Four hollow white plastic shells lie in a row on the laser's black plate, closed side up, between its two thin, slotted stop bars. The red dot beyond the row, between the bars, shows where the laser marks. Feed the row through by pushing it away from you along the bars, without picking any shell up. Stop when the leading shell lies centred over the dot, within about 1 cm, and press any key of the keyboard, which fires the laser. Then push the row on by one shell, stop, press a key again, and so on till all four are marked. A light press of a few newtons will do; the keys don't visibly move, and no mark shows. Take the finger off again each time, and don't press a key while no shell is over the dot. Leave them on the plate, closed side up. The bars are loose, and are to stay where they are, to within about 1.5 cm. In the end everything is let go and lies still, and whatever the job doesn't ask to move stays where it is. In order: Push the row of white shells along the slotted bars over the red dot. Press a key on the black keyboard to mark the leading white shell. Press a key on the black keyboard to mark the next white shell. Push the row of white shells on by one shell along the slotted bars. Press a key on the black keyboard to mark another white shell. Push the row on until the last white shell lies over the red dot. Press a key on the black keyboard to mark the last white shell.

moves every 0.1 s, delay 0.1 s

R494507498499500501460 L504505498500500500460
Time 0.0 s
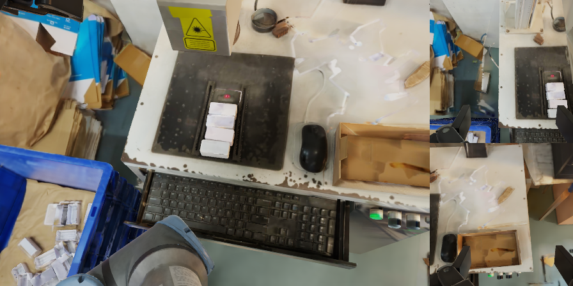C566 R592582307511586550598500479087 L435584337506587549598504481087

R487514496498499502460 L507511495500500500460
R473528492497499505460 L515521491500500500460
R465537489496498506460 L519528488500500500460
R455549486495498508460 L525537485500500499467
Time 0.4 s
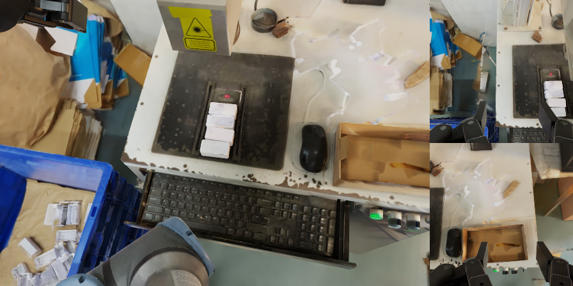C566 R586589305507588548598503480050 L439589335506587549598504481051

R451553484494497509460 L527541483500500499477
R448556484494498510464 L528543482500500499486
R448556485494498509480 L528543483
R448556486494498509494 L527543483
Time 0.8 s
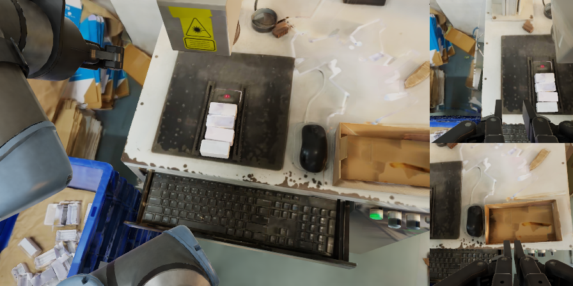C566 R568609300496591541598513482003 L449604329507587549598503481024

R448557486494497509500 L527544484
R449557486494497510500 L527545484
R449558486494497509500 L526546484
R450558487494498509500 L526546484500500499500
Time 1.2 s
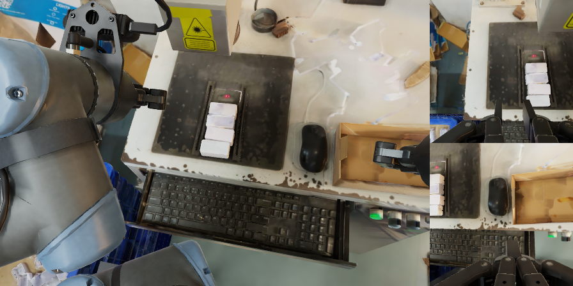C566 R549630295484593533596523484000 L459620323507587549598503481024

R450559488494498509500 L525546485
R451561489493498510500 L524547487
R451561490493497509500 L523547487
R452561491493497509500 L521549488
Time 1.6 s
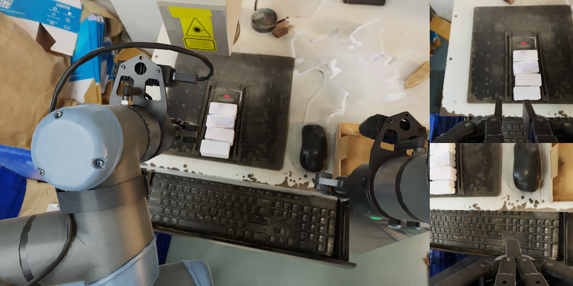C566 R531652290472592525593533484000 L468637318508587549598502481024

R453562492494497509500 L521550489500499499500
R455563494494498509500 L518551491
R456565496493498509500 L517552492
R462561499494498508500 L512549494
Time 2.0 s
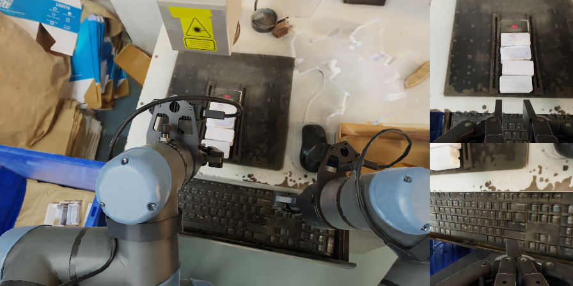C566 R513674288460590517589543485000 L475656314508586550598501482024

R467557501494498507500 L510545496
R478542502496498505500 L505533499
R484532503497499504500 L503525500499500499500
R493515503 L500512501
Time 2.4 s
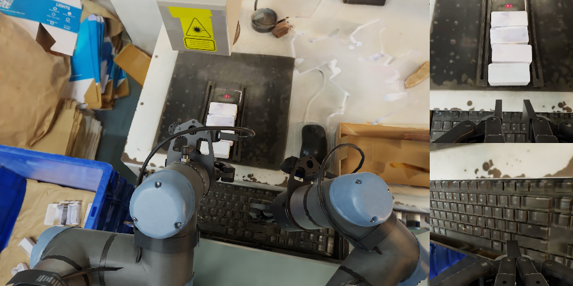C566 R502693288452587510586549484000 L478671313508586550598501482024

R497507502 L500506500
hold
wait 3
R499500501 L500507501
R499502501 L501513502
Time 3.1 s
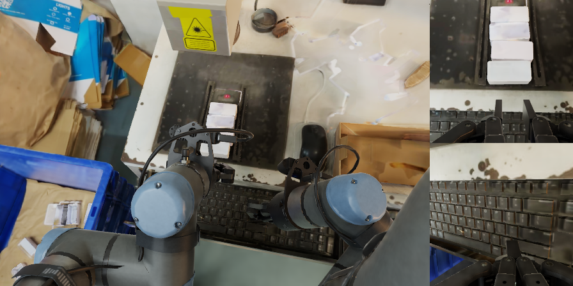C566 R501696289451587510585550483000 L478673313509587549598500482024

R499504501 L501523505
R500507501 L502527507
R500508502 L502529509
R499509502 L502525511
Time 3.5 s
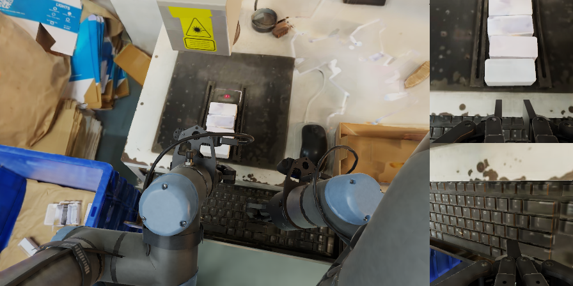C566 R501698289451587510585550484000 L479681315509587549598500482024

R499509502 L502517513501500500500
R499510502 L503511515502500500500
R500510502 L503504516503501500500
R500509501 L503502516503501500500
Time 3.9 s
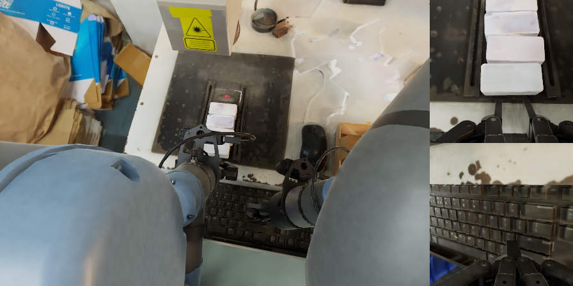C566 R500701290451587510585550484000 L480687320509586550598500482024

R500506500 L503499517503501499500
R500504500 L504500519
R500502500 L504499521503500499500
L504500521
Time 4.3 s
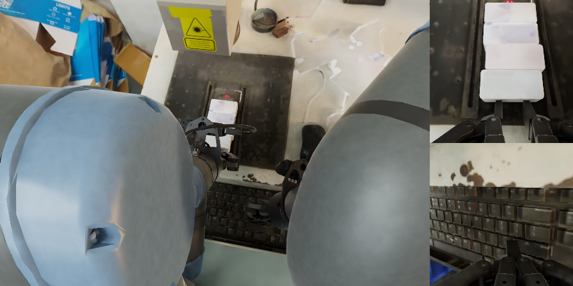C566 R500703290451587510585550483000 L481687326510584553598500481024

L504500519503500500500
L504500519
L503500515
L502500512501500500500
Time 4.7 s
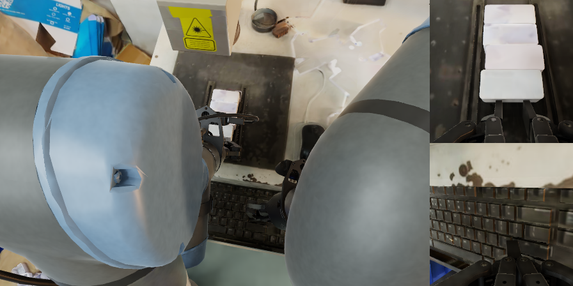C566 R500703290451587510585550483000 L482687333510583555598500481024

L501500506
L501500503
hold
hold
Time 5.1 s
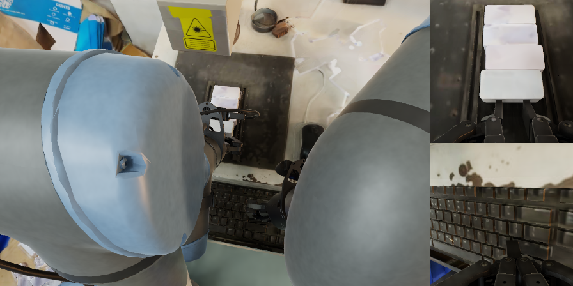C566 R500703290451587510585550483000 L483687335511582556598500481024

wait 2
R501504500
R502508499
R504509498
R505506498
R505504498
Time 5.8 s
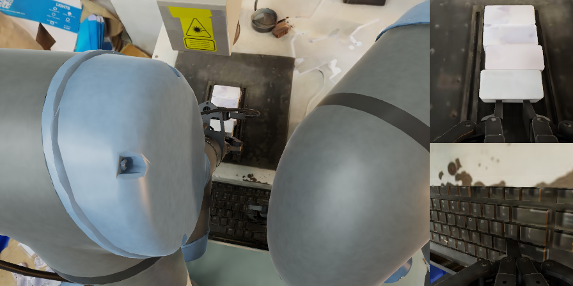C566 R501705290451586510585550484000 L483687335510582556598500481024

R505504498
R505503498
R505503498
R505503498
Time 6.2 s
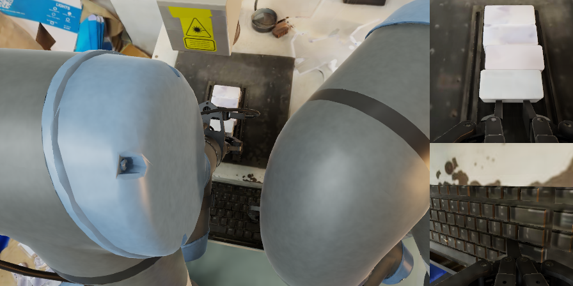C566 R501706290450586510584551484000 L483687335510582556598500481024

R504503498
R504503498
R504503498
R504503498
R504503498
R504503498
R504503498
R504503498
R504503498
R504503498
R501499499
R499495500
R497492501 L501500505
R494491503 L502500509
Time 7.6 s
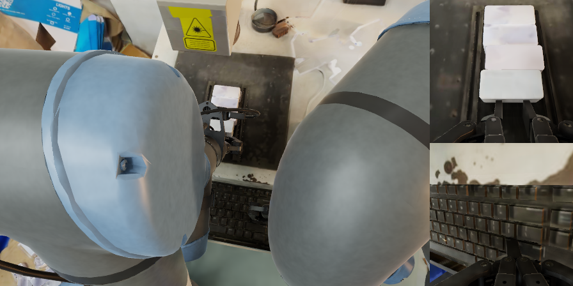C566 R502705289451587510585550483000 L483687335510582556598500481024

R496495502 L503500515
R498498501 L503501517
L503501516
L502501512
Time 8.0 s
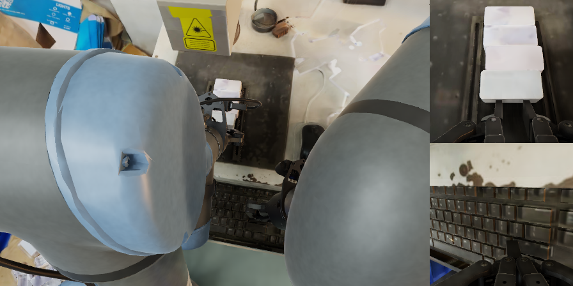C566 R500703290451586510585550484000 L484687341511582556598500481024

L501501505
L500501502
hold
hold
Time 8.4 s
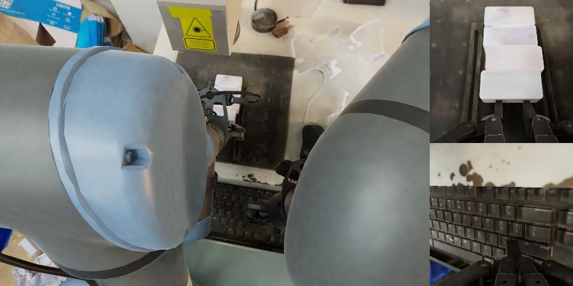C566 R500703290451587510585550483000 L484687343511582556598500481024

R501504500
R502508499 L500500499
R504508499
R505506498
R505503498
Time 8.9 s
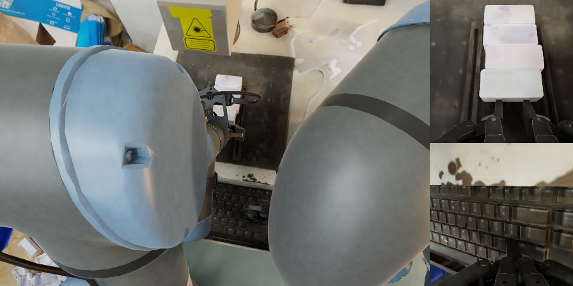C566 R501705290451587510585550484000 L484687343510582556598500481024

R504503498
R504503499
R503503499
R501499500
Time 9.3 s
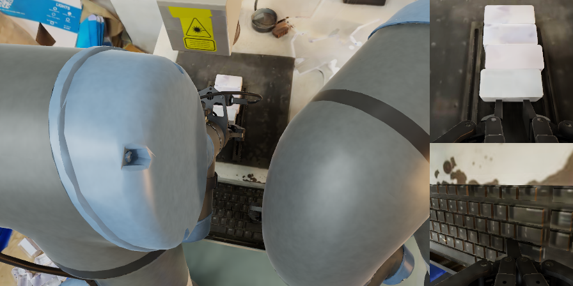C566 R502706290450586510585551484000 L484687343510582556598500481024

R499495501
R496493502 L501500504
R493491503 L502500509
R495495502 L503500516
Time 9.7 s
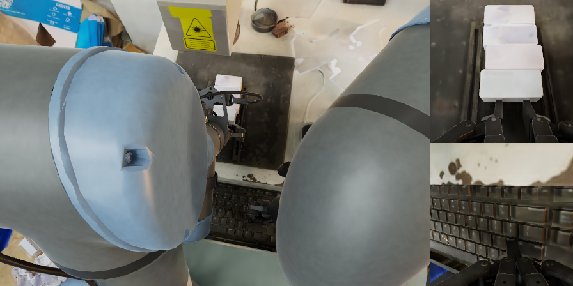C566 R501704290451587510585550483000 L484687344510582556598500481024

R498497501 L503501518
L503501516
L503501513
L502501507
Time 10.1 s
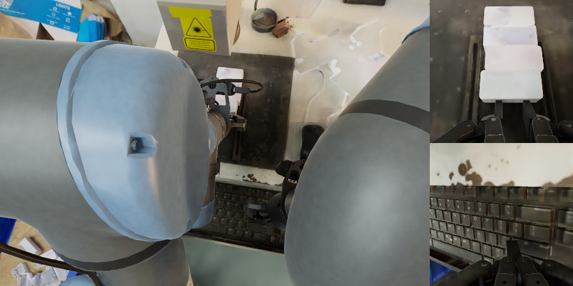C566 R500703290451587510585550483000 L486687349511582556598500481024

L501501504
hold
hold
R500504500 L500500500
R501507500 L499500499
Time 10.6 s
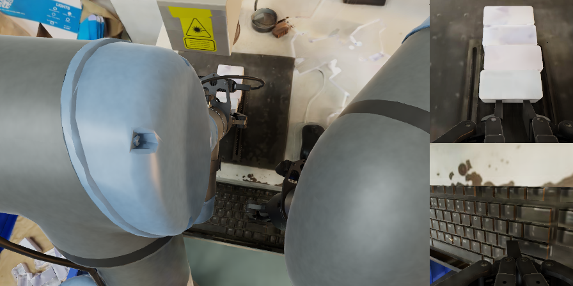C566 R500703290451587510585550483000 L486687351511582556598500481024

R504509499
R505506498
R506505498
R505504497
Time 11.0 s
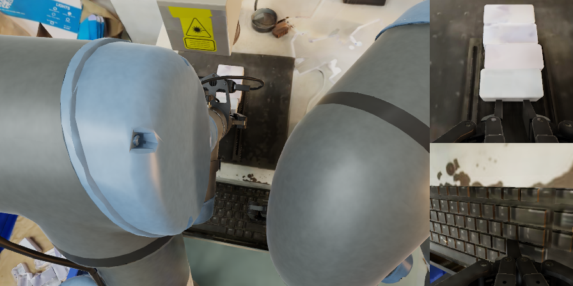C566 R501705290451586510585550484000 L486687350510582556598500481024

R504503498
R504503498
R501499499
R499495500
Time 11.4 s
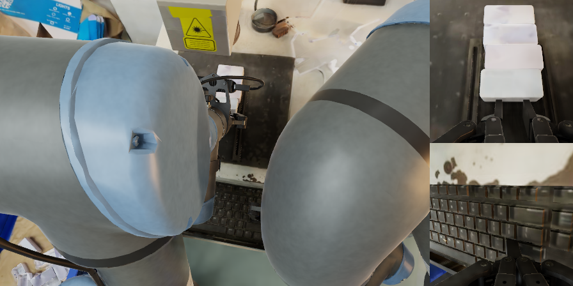C566 R502705290450586510585551484000 L486687350510582556598500481024

R497493501 L501500505
R494492503 L502500510
R496496502 L504501516
R498498501 L504501518
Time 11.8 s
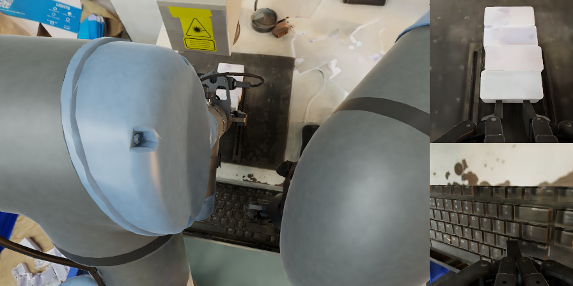C566 R501703290451587510585550483000 L486687353511582556598500481024

L504501516
L502501513
L501502506
L501501503
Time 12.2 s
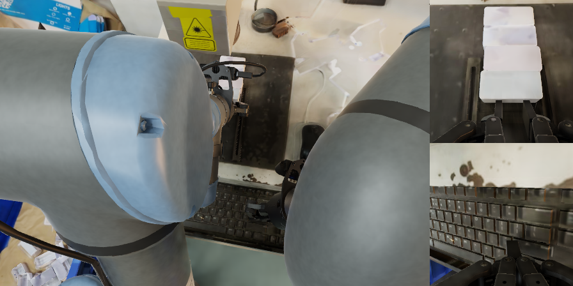C566 R500703290451586510585550484000 L487687358511582556598500481024

hold
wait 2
R501504500 L500501500
R502508499 L500501499
R504508499
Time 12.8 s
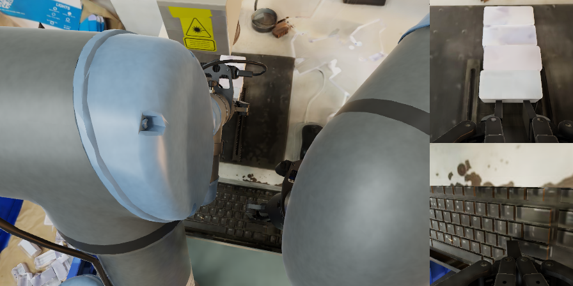C566 R500704290451587510585550483000 L487687358511582556598500481024

R505505499
R505503498
R504503498
R504503498
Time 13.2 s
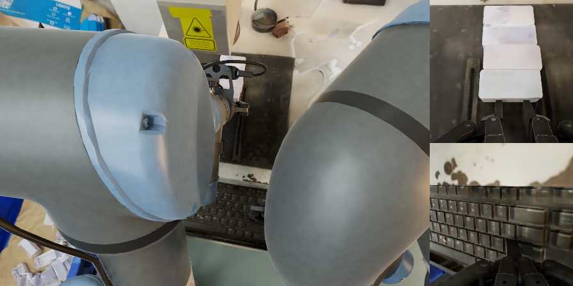C566 R501705290450586510585551484000 L487687358511582556598500481024

R504503498
R501495499
R499487500
R498487501
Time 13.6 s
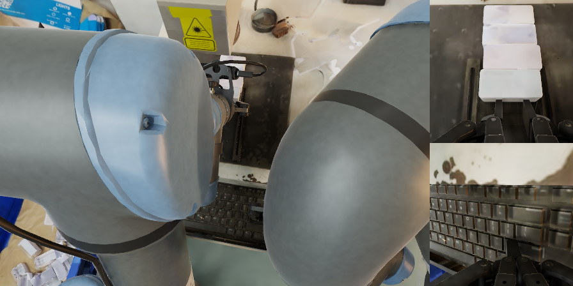C566 R502705289451586510585550484000 L487687358510582556598500481024

R498493502
hold
hold
R502491500 L498494493
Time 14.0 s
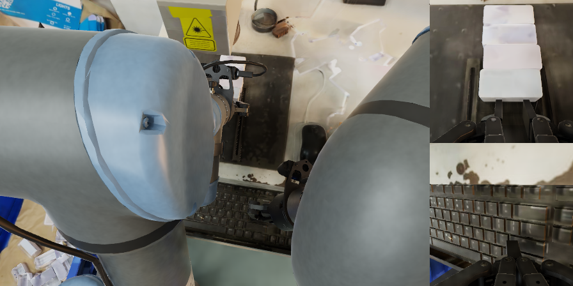C566 R501702290451587510585550483000 L487687358510582556598500481024

R504483499 L497489485
R507472497500500500540 L494480474500500500540
R509467496500500500540 L493476469501500500540
R510463496500500501540 L493473465501500500540
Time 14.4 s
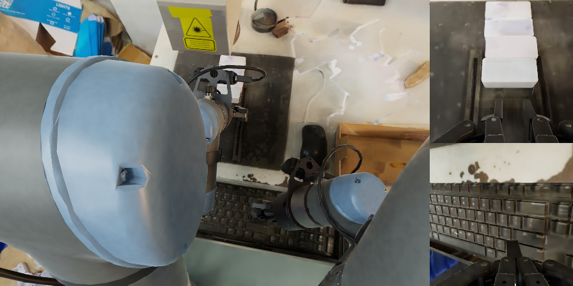C566 R503696289451587509585550483007 L486683351510582556598500481030

R510463497500500501540 L494473465500500500540
R508468497500500501540 L494477470500500500539
R506473498500500500540 L495481476500500499527
R503485499500500500536 L497490487500501499515
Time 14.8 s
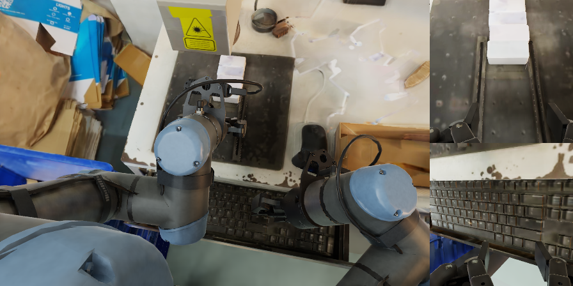C566 R507684287451587509585550483057 L484674339510582556598500481078

R501493501501500500523 L499495495
R500499501501500500510
hold
hold
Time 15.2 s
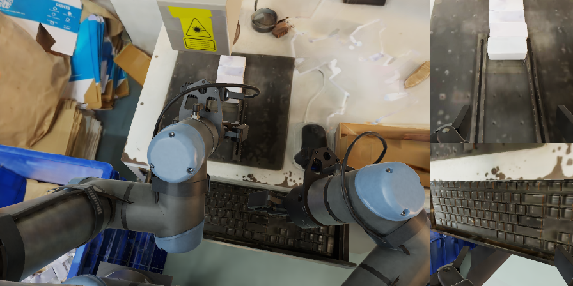C566 R507681287451587510585550483087 L483672337511582556598500480087

hold
hold
hold
hold
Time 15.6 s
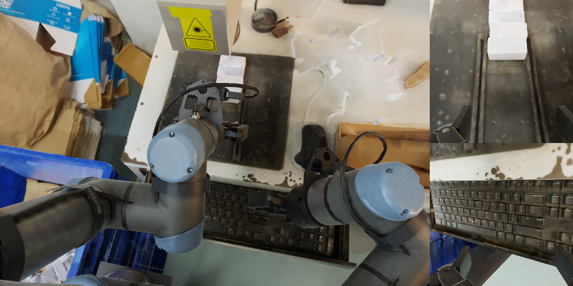C566 R507681287451587510585550483087 L483672337511582556598500480087

hold
hold
hold
hold
